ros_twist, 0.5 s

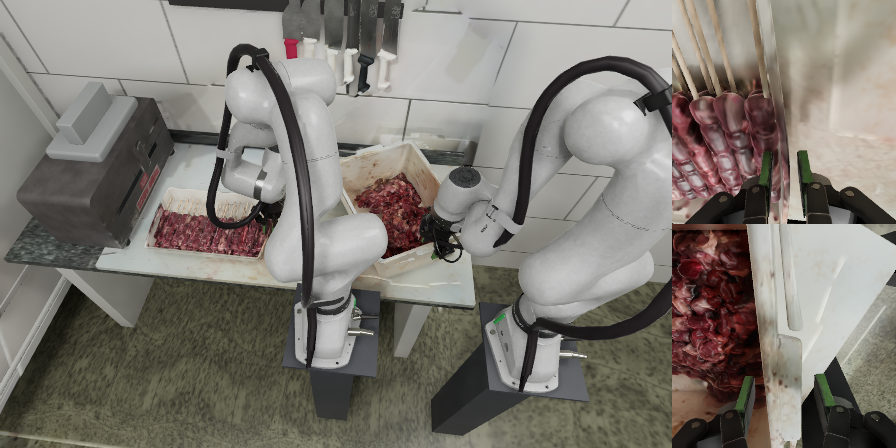R 235 -25 162, 6 4 -100, -88 -47 -7, 56. L 321 505 49, -19 17 -97, -6 -98 -16, 25. Camera -441 196 1189, 58 6 -81, 11 -99 1

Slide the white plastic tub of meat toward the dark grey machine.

right_twist: {linear: {x: 0.000, y: 0.000, z: 0.000}, angular: {x: 0.00, y: 0.00, z: 0.00}}
right_gripper: {position: 0.003}
left_twist: {linear: {x: -0.001, y: -0.002, z: 0.000}, angular: {x: -0.01, y: 0.02, z: 0.00}}
left_gripper: {position: 0.000}
